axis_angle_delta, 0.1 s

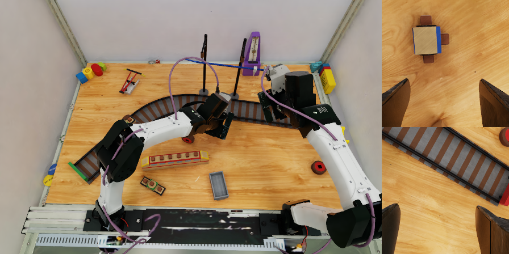R 331 -246 242, 76 11 -64, 32 -92 23, 71. L 329 -61 86, 51 -39 -77, -47 -87 12, 66. Camera -178 10 953, 51 3 -86, 2 -100 -2

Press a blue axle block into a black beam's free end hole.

right position: 0.2 0.0 0.4; rotation: 0.29 -0.86 -0.41 0.3; gripper: 7.1
left position: 2.7 -1.0 -0.7; rotation: 0.05 -0.99 0.16 9.4; gripper: 6.7
